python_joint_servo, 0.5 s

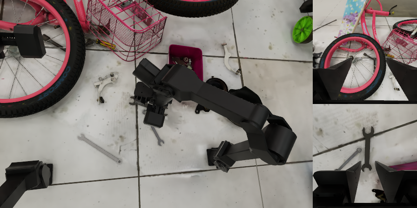R joints 49 103 74 -62 0 -23, 213 -70 66, 0 0 -100, 95 -33 0, 34. L joints 0 69 73 -45 1 0, 346 307 272, 75 -1 -67, -1 -100 1, 86. Camera 74 75 702, 20 -22 -95, -8 -97 21
right.servo_j([0.850, 1.790, 1.297, -1.078, -0.001, -0.393])
right.gripper.move(0.034)
left.servo_j([0.001, 1.206, 1.270, -0.791, 0.015, 0.002])
left.gripper.move(0.086)

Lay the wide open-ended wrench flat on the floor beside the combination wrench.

right.servo_j([0.854, 1.797, 1.287, -1.064, -0.001, -0.393])
right.gripper.move(0.033)
